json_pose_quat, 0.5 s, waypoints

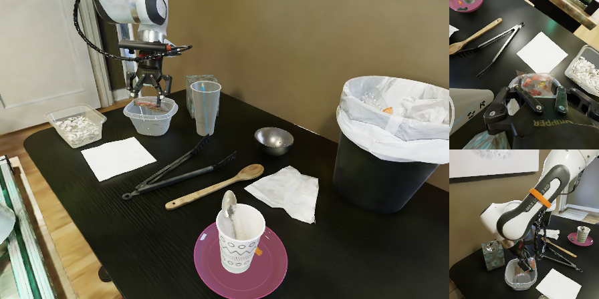R 472 274 116, -36 -34 -87, -68 73 0, 71. Camera 119 -489 498, 56 61 -56, 76 -65 5
{"arm": {"position": [0.472, 0.274, 0.116], "rotation": [0.235, 0.355, -0.900, 0.095], "gripper": 0.071}}

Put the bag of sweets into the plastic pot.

{"arm": {"position": [0.473, 0.286, 0.084], "rotation": [0.234, 0.359, -0.899, 0.088], "gripper": 0.030}}
